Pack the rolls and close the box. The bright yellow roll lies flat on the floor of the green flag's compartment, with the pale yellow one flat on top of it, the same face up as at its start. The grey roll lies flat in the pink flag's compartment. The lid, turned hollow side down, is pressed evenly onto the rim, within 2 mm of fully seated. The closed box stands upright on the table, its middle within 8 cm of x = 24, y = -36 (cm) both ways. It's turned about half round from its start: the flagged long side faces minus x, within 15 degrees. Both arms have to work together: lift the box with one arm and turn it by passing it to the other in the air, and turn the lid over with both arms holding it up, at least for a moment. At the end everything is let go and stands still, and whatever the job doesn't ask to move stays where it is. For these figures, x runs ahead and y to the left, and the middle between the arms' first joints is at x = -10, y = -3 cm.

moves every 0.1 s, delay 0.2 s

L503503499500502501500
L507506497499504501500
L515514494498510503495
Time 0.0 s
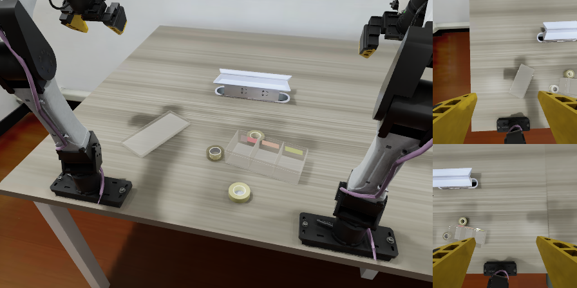C543 R592579408509588546598501478094 L421579446513588545597498477094

L522519492499515505495
L527523489499519506491
L529523488501521507494
L521515493502516506500
L521515494502517506495
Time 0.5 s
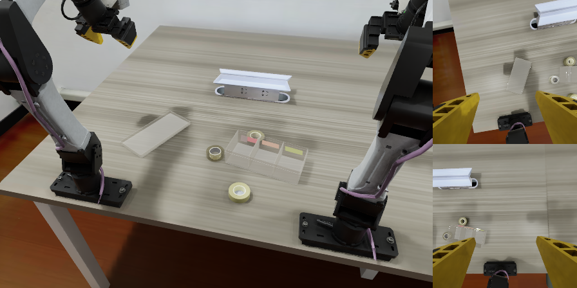C543 R592579408509588546598501478094 L430587443517591537592499461085

L523517494502518506495
L519516494502515505500
L522518492501517505494
L524518493502518505494
L520515494502516505500
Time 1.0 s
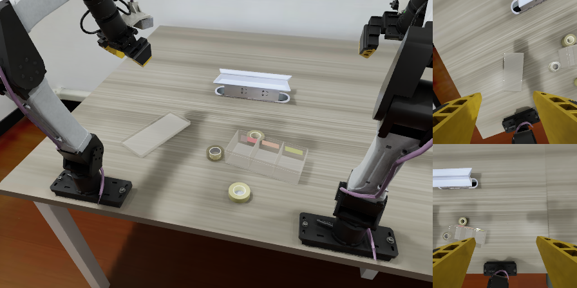C543 R592579408509588546598501478094 L440596438519594530580503441078

L523518492501517505494
L524520493501518506495
L520520495500515505500
L523523494499517506494
L525524494499518506494
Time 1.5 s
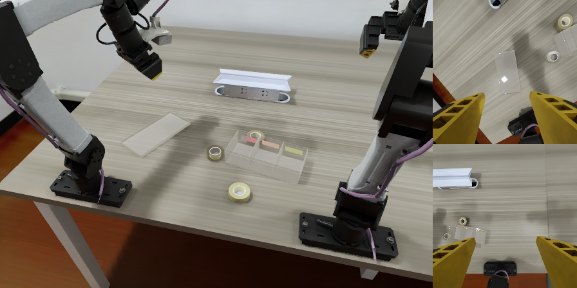C543 R592579408509588546598501478094 L450604434519595525565507424069

L521521495500516505500
L524523493499518505495
L525524493499519506495
L522521494499516505500
L524524492498518506495
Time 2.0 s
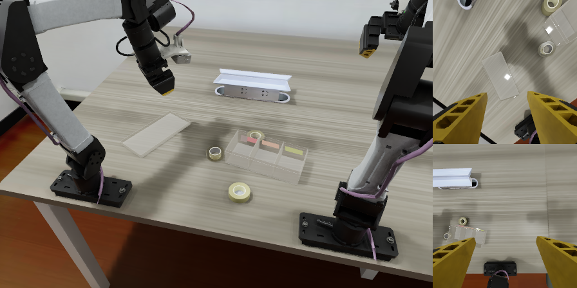C543 R592579408509588546598501478094 L459612431517597518546509412060

L524525491498519506495
L520521493499516505500
L523524491498518505494
L524525491498519506494
L521522492498516505500
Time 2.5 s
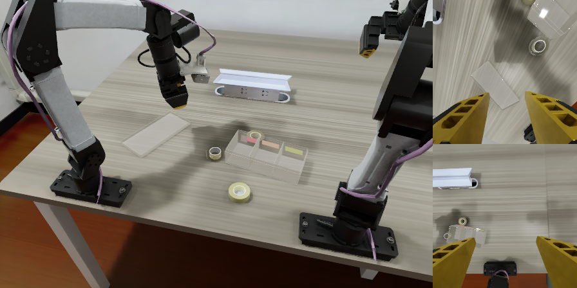C543 R592579408509588546598501478094 L469622427514598512524508403053

L524524491498518506495
L526522492499519505495
L523518494499517504500
L525518494499518504494
L525515495499517503494
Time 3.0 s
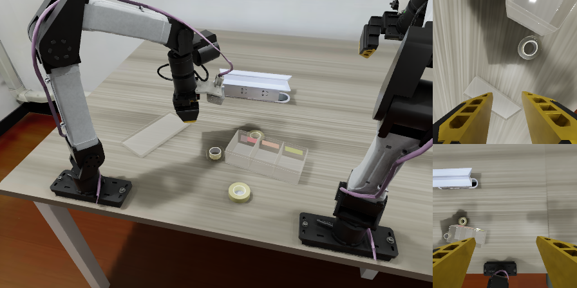C543 R592579408509588546598501478094 L478632423507600505502505400044

L525515495499517503500
L517510496499512502500
L513508497499511502495
L512506497499509502495
L514507497499510503500
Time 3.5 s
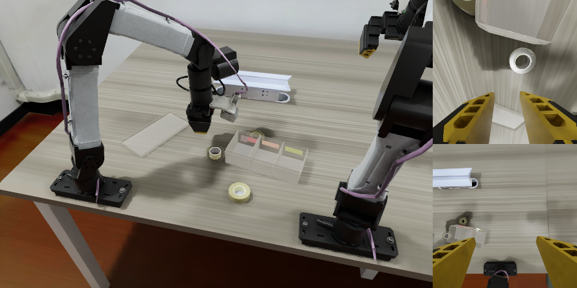C543 R592579408509588546598501478094 L486640420503600502483502401037

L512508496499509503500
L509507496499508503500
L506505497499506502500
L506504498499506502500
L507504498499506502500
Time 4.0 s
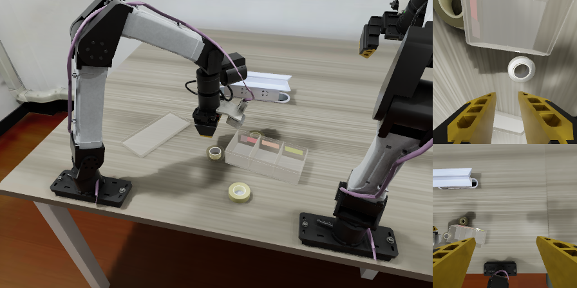C543 R592579408509588546598501478094 L491643419502600501474501403034

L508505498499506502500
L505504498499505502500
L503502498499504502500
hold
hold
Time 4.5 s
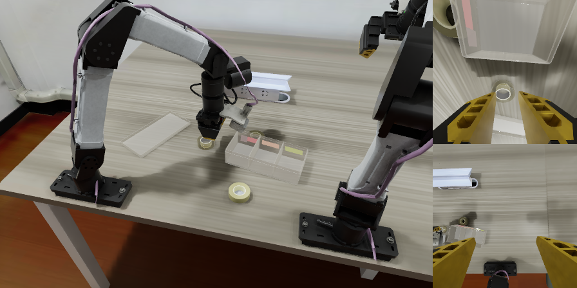C543 R592579408509588546598501478094 L493645418501600500469500405034

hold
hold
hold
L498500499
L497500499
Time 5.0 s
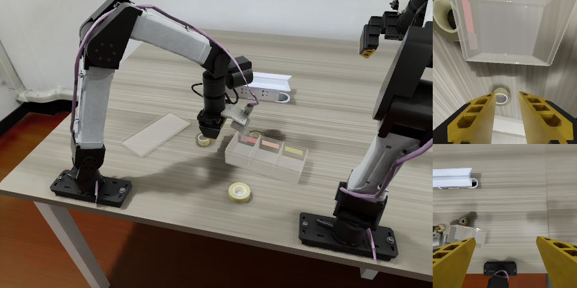C543 R592579408509588546598501478094 L494644418501600500468500405034

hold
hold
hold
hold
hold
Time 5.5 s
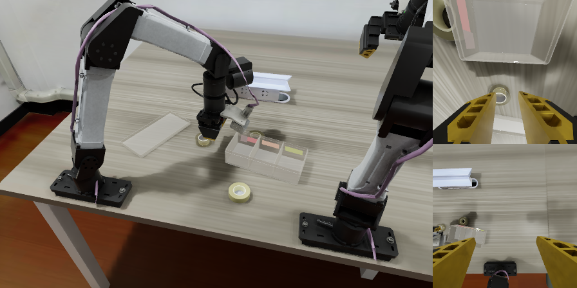C543 R592579408509588546598501478094 L493645418499600499467499406034

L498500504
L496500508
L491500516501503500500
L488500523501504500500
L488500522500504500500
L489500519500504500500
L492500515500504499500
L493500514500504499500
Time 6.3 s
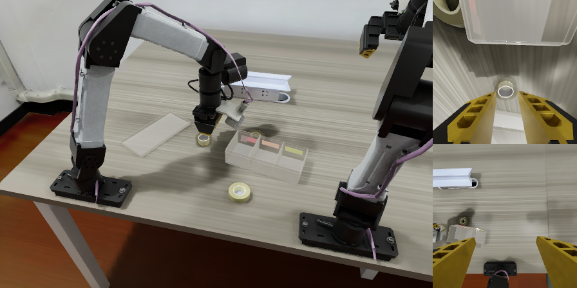C543 R592579408509588546598501478094 L490644424499600500464499407034

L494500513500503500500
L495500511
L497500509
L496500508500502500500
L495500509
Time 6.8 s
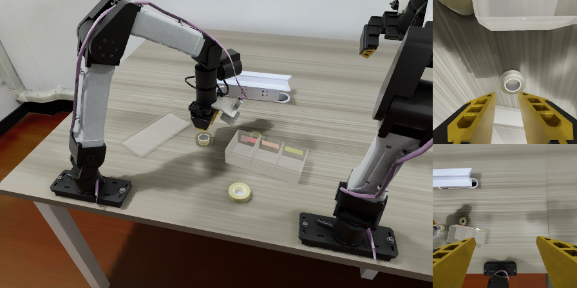C543 R592579408509588546598501478094 L487644428499600500461499408034

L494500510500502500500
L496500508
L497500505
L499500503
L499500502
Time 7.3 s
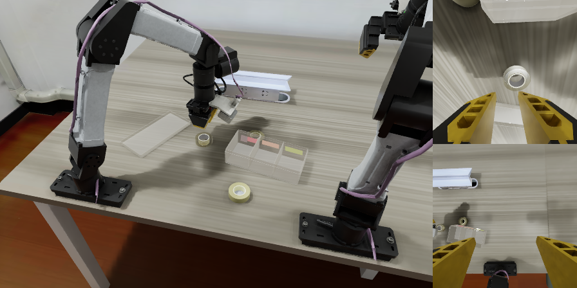C543 R592579408509588546598501478094 L486644431499600500459500409034

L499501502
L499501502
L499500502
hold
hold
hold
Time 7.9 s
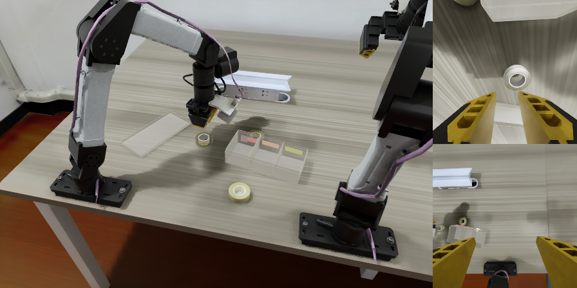C543 R592579408509588546598501478094 L486645431499600500458499409034

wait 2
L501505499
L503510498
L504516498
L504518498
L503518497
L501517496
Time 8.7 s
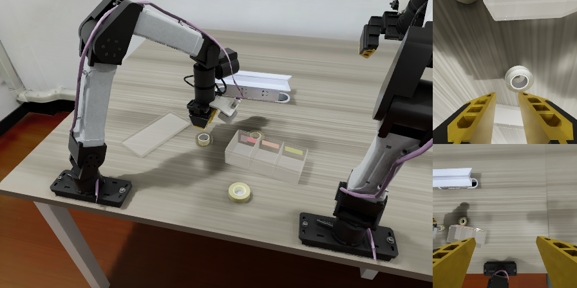C543 R592579408509588546598501478094 L486646432499600500458499409034

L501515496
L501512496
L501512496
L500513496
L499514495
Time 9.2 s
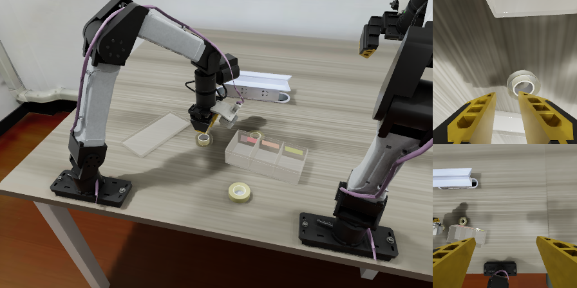C543 R592579408509588546598501478094 L487650432499600500458500409034

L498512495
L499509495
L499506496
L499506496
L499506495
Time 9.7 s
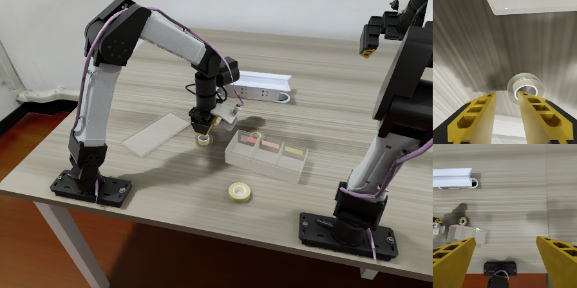C543 R592579408509588546598501478094 L487653433500600500458500409034

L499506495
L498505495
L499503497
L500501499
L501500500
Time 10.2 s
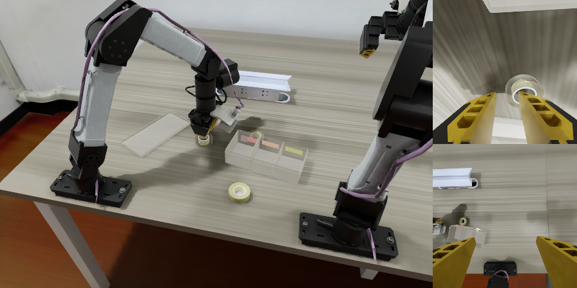C543 R592579408509588546598501478094 L486654432499600500458499409034

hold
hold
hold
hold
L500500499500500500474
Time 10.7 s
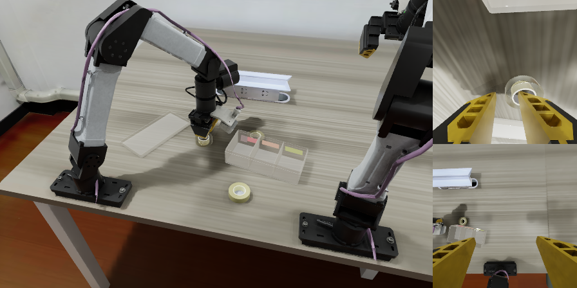C543 R592579408509588546598501478094 L487654432499600500459500409034

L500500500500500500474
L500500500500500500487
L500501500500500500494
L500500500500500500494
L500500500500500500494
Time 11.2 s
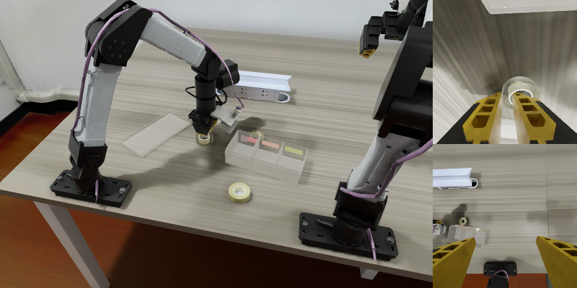C543 R592579408509588546598501478094 L487654431499600500459500409015

L500496500
L500492500
L504481497
L508470495
L518456490
L527447487
L533447480
L534452475
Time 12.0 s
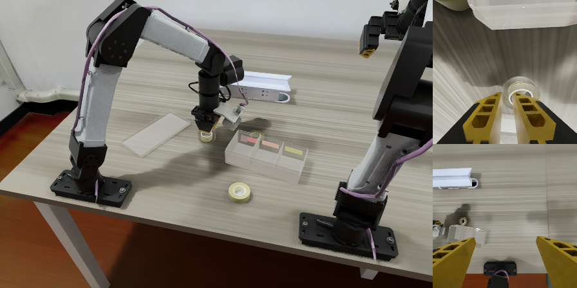C543 R592579408509588546598501478094 L490648429499600499458499409015

L532469473499498502490
L526485475498497503490
L519495479498496504490
L509496488498496503490
L510495492499497501490
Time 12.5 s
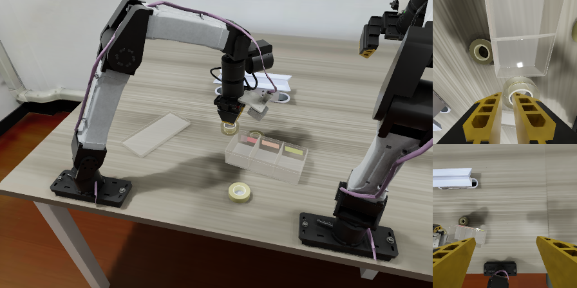C543 R592579408509588546598501478094 L507635420501600501456502410014

L511495494
L513497494
L513498494
L511498493
L510496495
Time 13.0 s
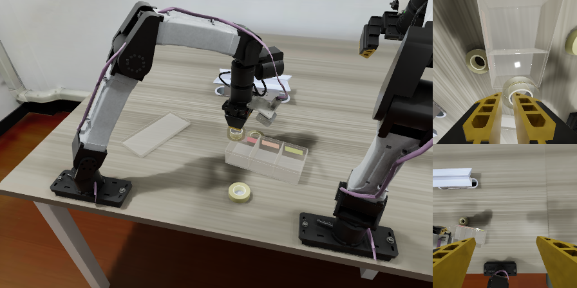C543 R592579408509588546598501478094 L511637416499600500458499409014

L509496497
L509497497
L509498497
L508497498
L507495499
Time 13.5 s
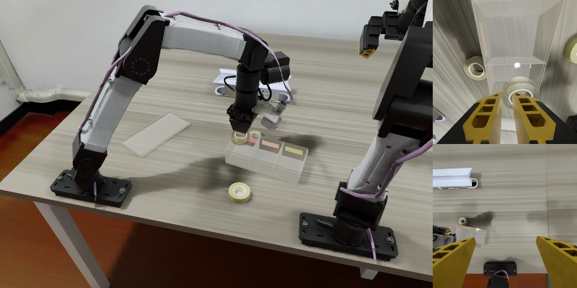C543 R592579408509588546598501478094 L513638414498600500459499409014

L506493501
L505493501
L505493501
L505493501
L504494501
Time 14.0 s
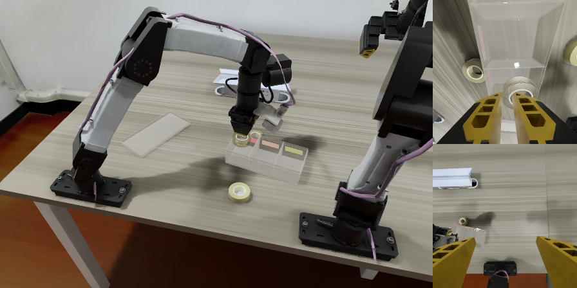C543 R592579408509588546598501478094 L514639414498600500459499409014

L502496500
hold
L498500499
hold
hold
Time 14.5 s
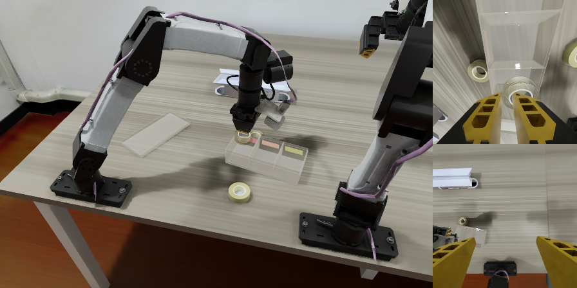C543 R592579408509588546598501478094 L515637414500600500459500409014

hold
L500505499
L499509498
L498521497
L497528496
L498527496
L502522497
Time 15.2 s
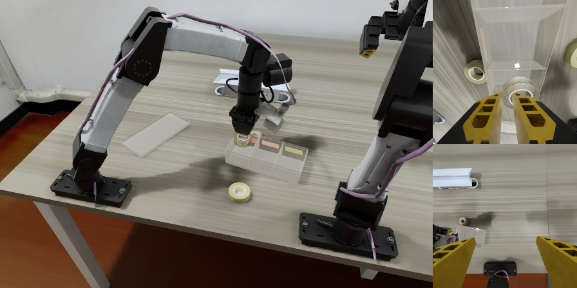C543 R592579408509588546598501478094 L514641413498600499459499409014

L504518498501500497490
L503517498
L502515498
L502514498
L501513498
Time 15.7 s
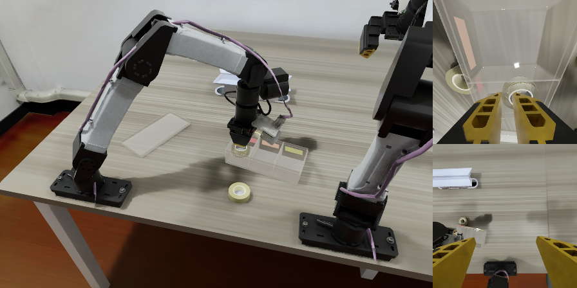C543 R592579408509588546598501478094 L514648412498600499459499409014

L500514499
L499515499
L499514499
L499511499
L499508499
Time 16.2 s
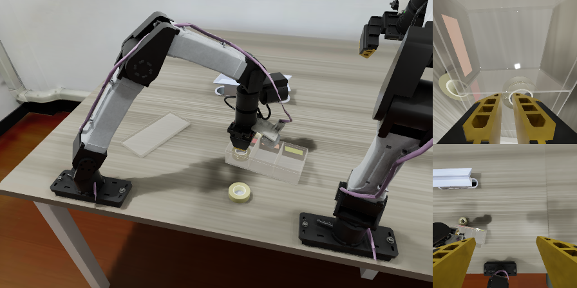C543 R592579408509588546598501478094 L514651412500600500459500409014

L499506499
L499506499
L498505499
L499503499
L499502499
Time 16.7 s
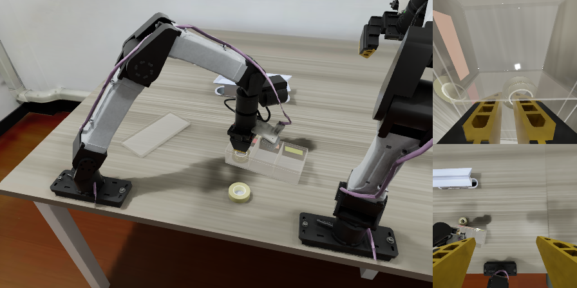C543 R592579408509588546598501478094 L514653412500600500459500409014

L499502499
L499502499
L498501499
L498501499
L498501499
L498501499
L498501499
L499501499
hold
L499501499500500501514
L499501499500500501508
L499501500500500500505
L502498502
L503497503
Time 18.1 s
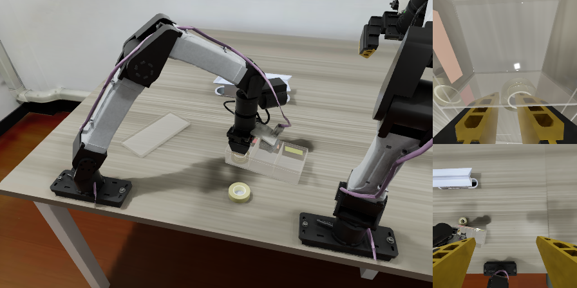C543 R592579408509588546598501478094 L513654411499600499459499409023

L503496503
L503496503
L503492502
L503489502
L503475501
L503461501
L502447501501499499500
L500439500501497498500
L495445499501491497500
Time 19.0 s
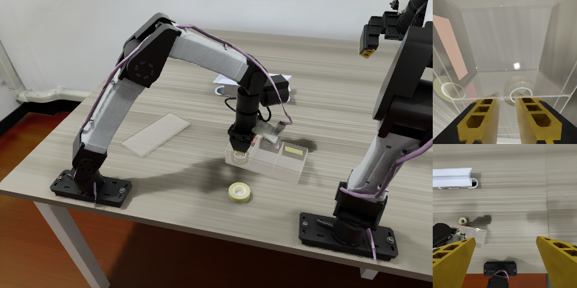C543 R592579408509588546598501478094 L514650411498600499459499409022

L491453498502486496500
L489468498502480495500
L490478499503476494500
L490487499503473494500
L494490501504471492500
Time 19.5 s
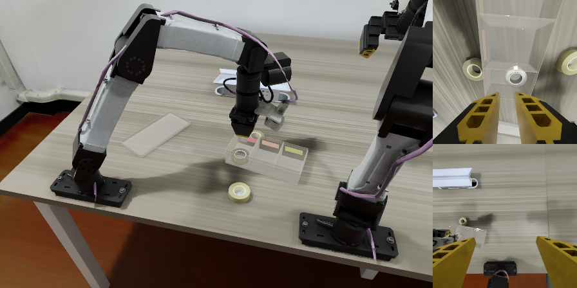C543 R592579408509588546598501478094 L514637411502600501471501404022

L497489503505471490505
L499488505506470489505
L500486505507470489500
L501486506507470489500
L500487505507470489500
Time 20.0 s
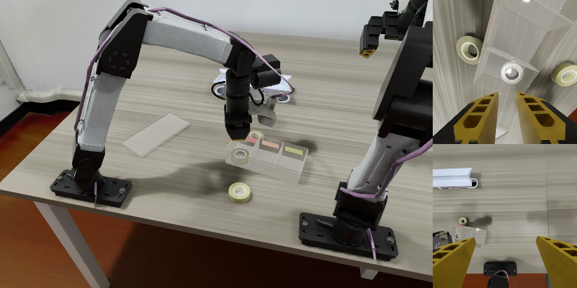C543 R592579408509588546598501478094 L509638409505600502505502400026

L500488506507470489500
L499488506507470489500
L500488507507470489500
L499488507508470489505
L499488507508470489505
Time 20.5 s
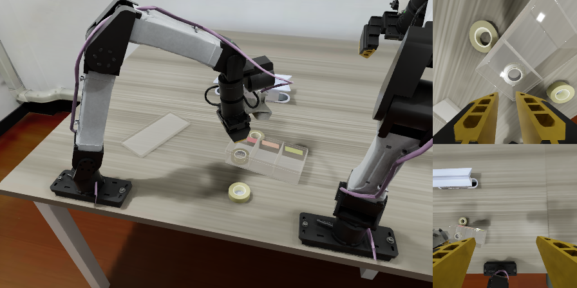C543 R592579408509588546598501478094 L507639409509599509539505408026

L498487507508469489500
L498487507508469489500
L498487508508469490500
L497488508508469490500
L497488508508471490500
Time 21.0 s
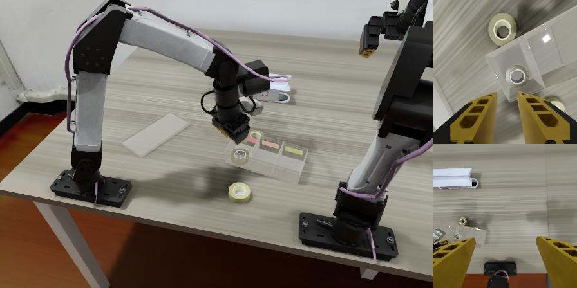C543 R592579408509588546598501478094 L506639408512598517568505427030

L496488508508473491500
L497487508507478492500
L498487509507483493500
L498487508506489494500
L499487507506493495500
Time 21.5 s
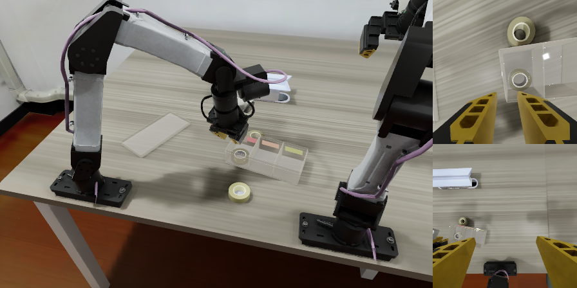C543 R592579408509588546598501478094 L504639408511596524587502451030

L499487507506496496500
L500487506506498497500
L499487506506499497500
L499489505505499497500
L499493504503499498500
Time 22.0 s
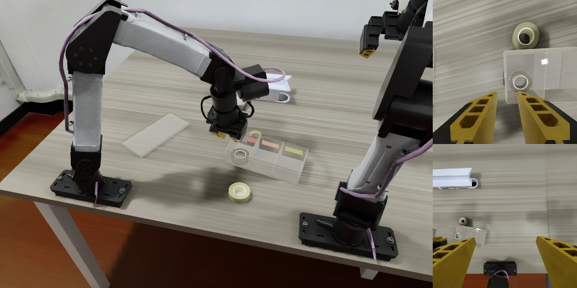C543 R592579408509588546598501478094 L504639409511596527591501458030

L500498503
hold
L500502500
L500502500
hold
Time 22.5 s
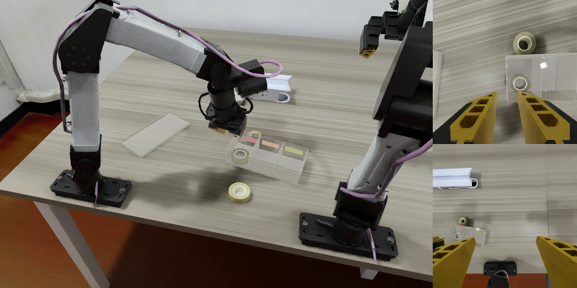C543 R592579408509588546598501478094 L504636410514594531591500459030

L500502500
L500502500
L500502499
L501502499
L500502499
hold
L502508502
L503514504
L504521506
L503524507
L502522508
L502518507
L503514506
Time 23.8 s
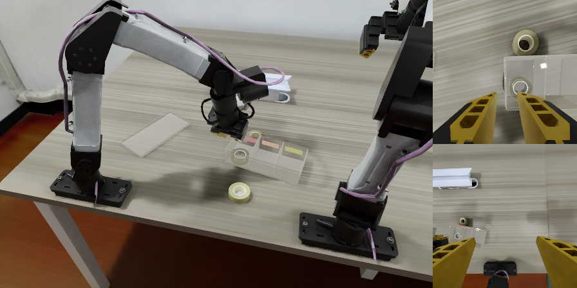C543 R592579408509588546598501478094 L505641411513594531591500459030

L502511504
L502511504
L500512503
L500514503
L499514503499502502500
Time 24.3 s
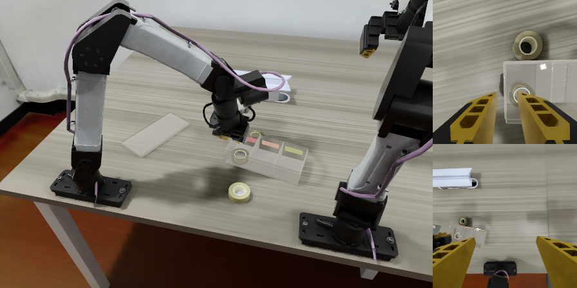C543 R592579408509588546598501478094 L507644413514594531591499459030

L499511503
L499508502
L498506501
L498506500
L497506500
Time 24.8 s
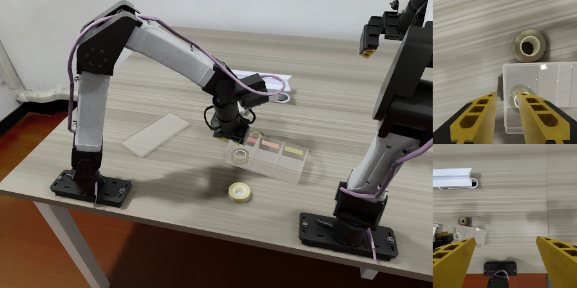C543 R592579408509588546598501478094 L507647414514594531591500459030

L498505500
L498503500
hold
hold
hold
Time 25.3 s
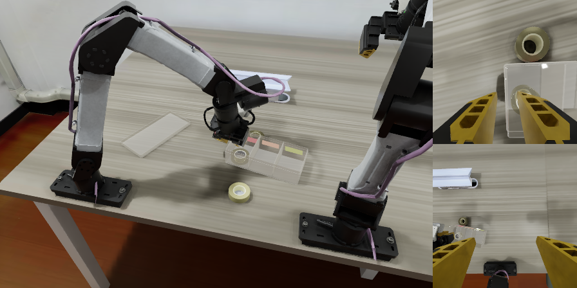C543 R592579408509588546598501478094 L506648414513594531591501458030

hold
hold
R497501500500498500500 L500500500500500500469
R493503500499496500500 L500500500500500500469
R483507499499491499500 L500500500500500500488
R474511499498486499500
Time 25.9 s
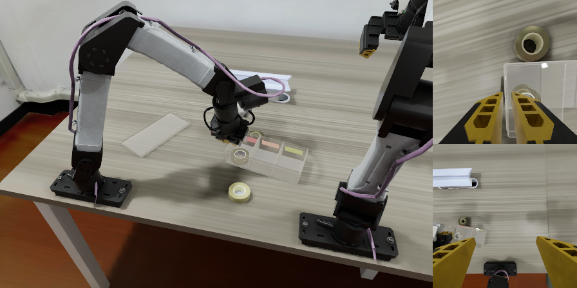C543 R592579408509588546598501478094 L506648414514594530591500458007

R466514498498481498492 L499495499
R463512499499479497492 L499490498
R460513499500477497492 L499477497
R460513500500477497500 L499464496
R461513500500477497494 L501455500500505499499
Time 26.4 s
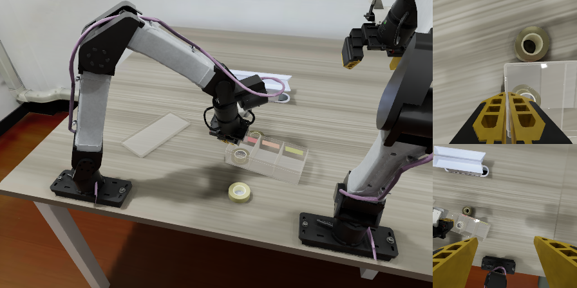C543 R580585408501591542600500498086 L506648414514594530591500458002

R461513501500477497495 L503449504501508498499
R462514500500477497493 L508453512501515495499
R462514500500478497495 L513458521501520493499
R462514500500478497494 L514466526501524493499
R462514500501478497500 L516471528501527493499
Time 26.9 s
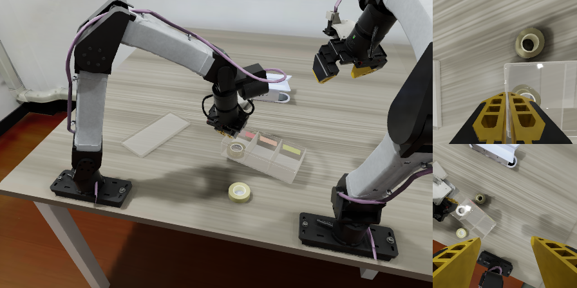C543 R563591407490592537596499529077 L504640415510596527586505450002

R462515500500478497494 L519471526501530492499
R462516500500478497495 L522473526501531491499
R462516502499477497493 L524475527501532491499
R462519502498477496500 L525478527501532491499
R462520502498477497494 L524481527501532492499
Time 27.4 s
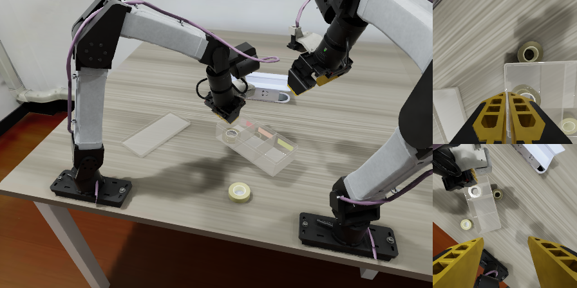C543 R547597405482593531583497556067 L504636427517596521568504427002

R461520501498477497500 L522483525500532493499
R461519500499477498493 L521482524500532493499
R460518500498477498495 L520482524500532494499
R459519499498477498494 L518482522499533494499
R458519499497476498500 L517483521499533494499
